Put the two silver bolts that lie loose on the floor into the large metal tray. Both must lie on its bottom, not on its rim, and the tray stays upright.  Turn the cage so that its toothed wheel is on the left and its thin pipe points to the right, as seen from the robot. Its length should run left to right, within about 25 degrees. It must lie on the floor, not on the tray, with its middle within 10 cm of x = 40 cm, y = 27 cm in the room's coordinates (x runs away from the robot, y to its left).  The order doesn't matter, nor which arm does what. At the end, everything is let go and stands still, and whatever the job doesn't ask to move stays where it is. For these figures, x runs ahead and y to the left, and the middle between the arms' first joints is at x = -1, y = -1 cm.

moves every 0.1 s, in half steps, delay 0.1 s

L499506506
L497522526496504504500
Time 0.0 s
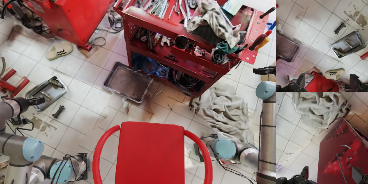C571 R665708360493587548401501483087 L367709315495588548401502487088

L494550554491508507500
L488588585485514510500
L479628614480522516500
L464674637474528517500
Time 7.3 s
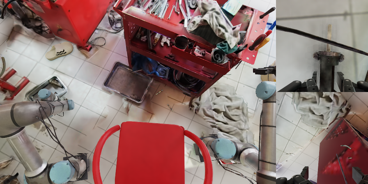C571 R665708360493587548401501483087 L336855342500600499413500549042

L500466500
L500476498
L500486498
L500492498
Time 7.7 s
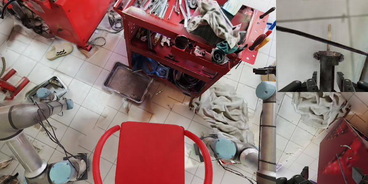C571 R665708360493587548401501483087 L336851342500600499413500549042

L500494500
L500496500
hold
hold
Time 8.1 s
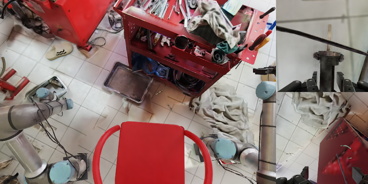C571 R665708360493587548401501483087 L336851342500600499413500549042

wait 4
L504500500500496500490
L510502501500492500490
L516502504500488500490
L526502505500484500490
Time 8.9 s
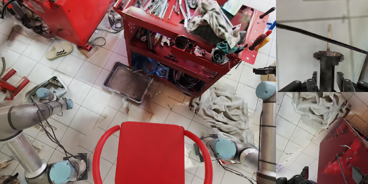C571 R665708360493587548401501483087 L337850342500600499412500547042

L531502508500480500490
L539502509500474500490
L547502510502470500490
L553502510502466500490
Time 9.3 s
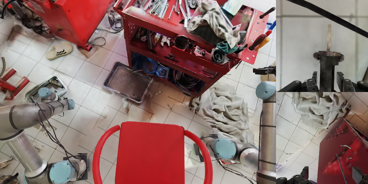C571 R665708360493587548401501483087 L340851343500600499408500540042

L559502511502460500490
L565502512502456500490
L571502510500452500490
L575502509500450500490
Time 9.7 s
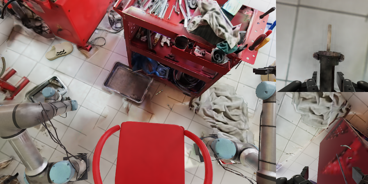C571 R665708360493587548401501483087 L347851344500600499403500525042

L580502507500446500490
L584502508500444500490
L588504506502442500490
L590504504502440500490
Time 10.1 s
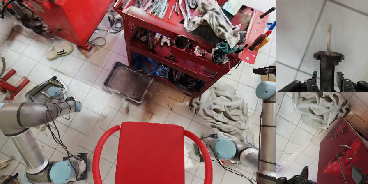C571 R665708360493587548401501483087 L356851345500600499400500503042

L592504503502436500490
L595504499500434500490
L597502497500434500490
L597502495500432500490
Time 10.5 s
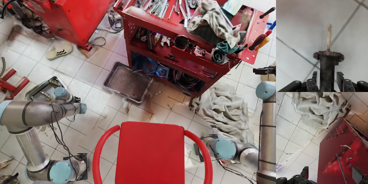C571 R665708360493587548401501483087 L367852345500600500403500477042

L598502491500432500490
L598502489500430500490
L598502487502430500490
L596502485502430500490
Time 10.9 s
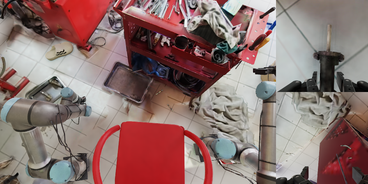C571 R665708360493587548401501483087 L378852344500600499413500450042

L597502483502430500490
L593502481500432500490
L591502480500432500490
L587502478500432500490
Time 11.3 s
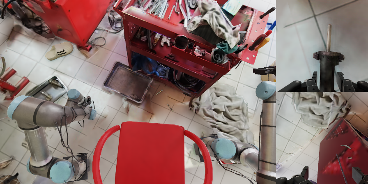C571 R665708360493587548401501483087 L390852342500600500431500427042

L585502478500434498490
L583502475500436498490
L579502475500438498490
L576502473500440500490
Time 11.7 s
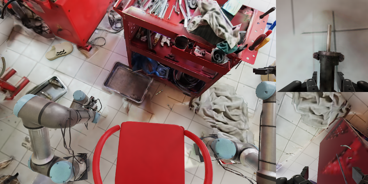C571 R665708360493587548401501483087 L400853339500600500454500411042

L572500472500442500490
L568500472500444500490
L564500473500446500490
L559500475500450500490
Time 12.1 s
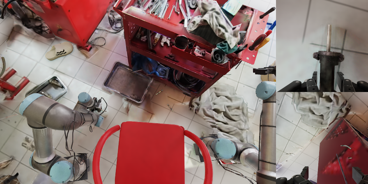C571 R665708360493587548401501483087 L409853336500600500477500403042

L555500476500454500490
L549500477500458500490
L545500479500462500490
L539500480500466500490
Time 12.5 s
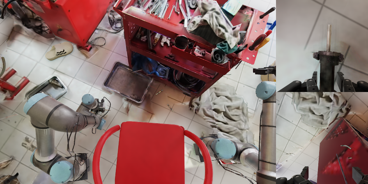C571 R665708360493587548401501483087 L415853333501600500497500400042

L532500484500472500490
L528500487500476500490
L521500488500482500490
L515500492502486500490
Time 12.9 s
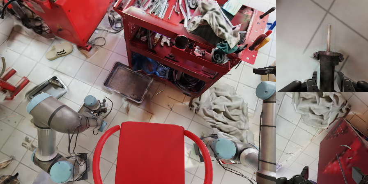C571 R665708360493587548401501483087 L419853331501600500510500400042

L511500495502492500490
L506500497
hold
hold
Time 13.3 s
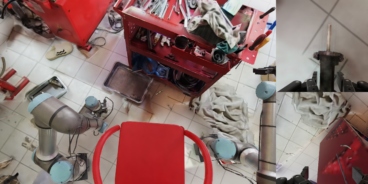C571 R665708360493587548401501483087 L421853330501600500514500401042

hold
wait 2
L500510502
L500518500
L500524500
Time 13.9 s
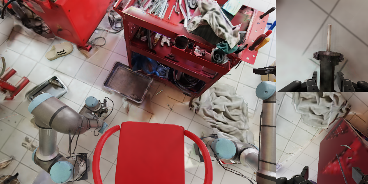C571 R665708360493587548401501483087 L421853330500600501514501401042

L500528502
L500524502
L500520502
L500514502498500498526
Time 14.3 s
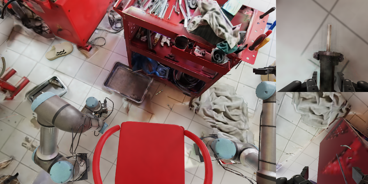C571 R665708360493587548401501483087 L421856330500600501514500401042

L500510502498500498526
L500506502500500498526
L500504500500500500526
L500492500500500500524
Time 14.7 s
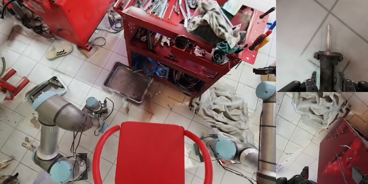C571 R665708360493587548401501483087 L421857330501600500514500401053

L500480500500500500507
L500470500
L500460500
L500456500
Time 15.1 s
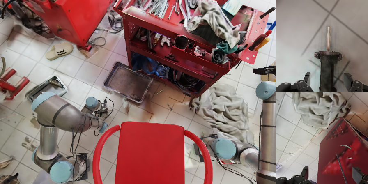C571 R665708360493587548401501483087 L421855330501600501514500401068

L498454498
L498454498
L498454498
L498454498
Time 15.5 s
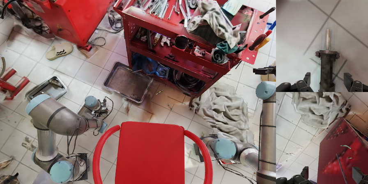C571 R665708360493587548401501483087 L421850330501600501514500401069

L500454498
L500464500
L500476500
L500486500
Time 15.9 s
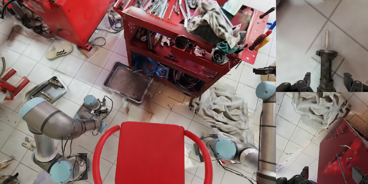C571 R665708360493587548401501483087 L421845330501600501514500401069

L498494498
L498496498
hold
hold
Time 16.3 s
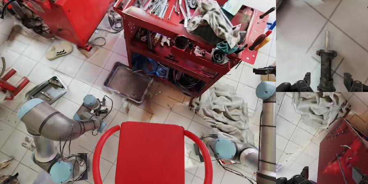C571 R665708360493587548401501483087 L421844330501600501514500401069

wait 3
R490512499498494498500
R464546494497478494500
R425596485493456487500
R385654469490428479500
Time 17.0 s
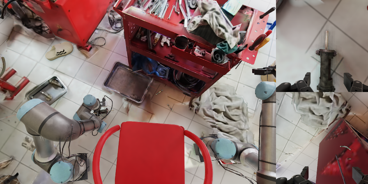C571 R664710359492588547402502480087 L421843330501600500514500401069

R349710446487402470500
R375678451491416475500
R363710430489402471500
R362732405490390469500
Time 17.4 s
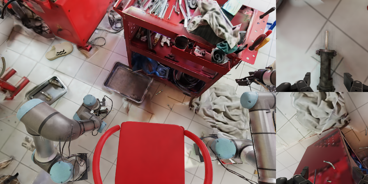C571 R649730355486591540414509449087 L421843330501600500514500401069

R391690419493410475500
R391712397493400473500
R403718382493394473500
R427674403494416479500
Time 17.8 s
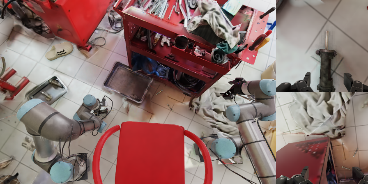C571 R634755345483594530443515419087 L421843330501600501514500401069

R438674396494414479500
R453656404496424481500
R465628419498436486500
R479592441497456490500
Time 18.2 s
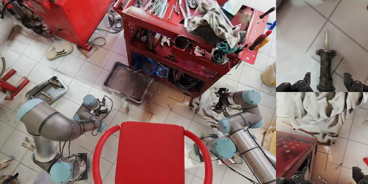C571 R626776332482596521477517404087 L421844330501600500514500401069

R488556464499472494500
R494530481498486496500
R497514492500492498500
R498506496
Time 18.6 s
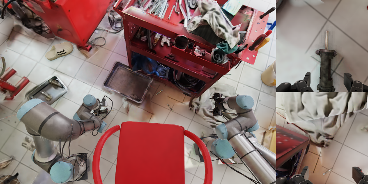C571 R624785327482597518492516402087 L421844330501600500514500401069

hold
hold
hold
hold
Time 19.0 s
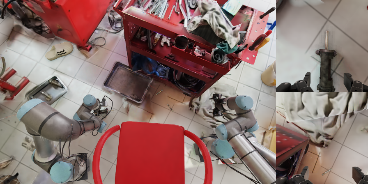C571 R624786326482597518494517402087 L421844330501600500514500401069

hold
R498500504498502500500
R489502511494506499500
R477508522490510499500
R459514538484516496500
R440524551479522493500
R420538565473530489500
